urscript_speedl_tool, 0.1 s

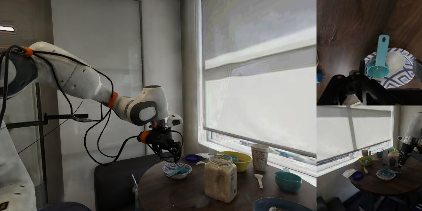R 41 287 754, 18 95 24, -80 0 60, 76. Camera 398, 0 5 100, 100 3 0

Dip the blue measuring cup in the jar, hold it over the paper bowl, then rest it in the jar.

speedl(in_tool([0.024, -0.001, 0.069, 0.03, -0.02, 0.08]), a=5)
rq_move(124)
